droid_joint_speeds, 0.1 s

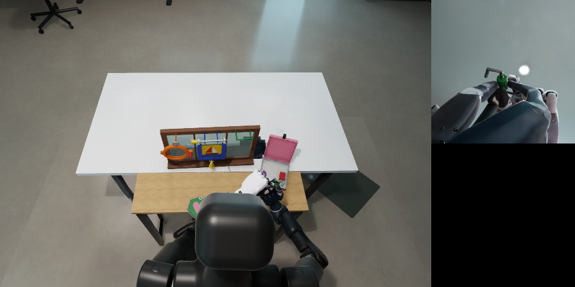R joints -20 -29 34 13 116 13 60, 376 -209 237, -9 -9 99, 73 67 12, 12, tips 1 93 166, 1 131 179, -12 97 120, -32 101 120, -51 103 118. L joints -36 -4 -43 -4 54 5 6, 374 -208 239, 25 -89 -37, 39 -26 88, 13, tips -13 113 154, -13 153 160, 5 116 106, 20 117 104, 41 119 104. Camera -81 41 1200, 56 1 -83, 3 -100 1

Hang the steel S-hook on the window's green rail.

[0.03, 0.02, -0.06, -0.03, -0.01, -0.06, -0.04, 0.71, 0.001, -0.010, 0.004, -0.001, 0.037, 0.012, 0.000, 0.000, 0.000, 0.000, 0.000, 0.000, 0.000, 0.000, 0.000, 0.02, -0.02, -0.02, -0.03, 0.03, 0.04, -0.04, 1.00, 0.000, 0.000, 0.000, 0.000, 0.000, 0.000, 0.000, 0.000, 0.000, 0.000, 0.000, 0.000, 0.000, 0.000, 0.000]
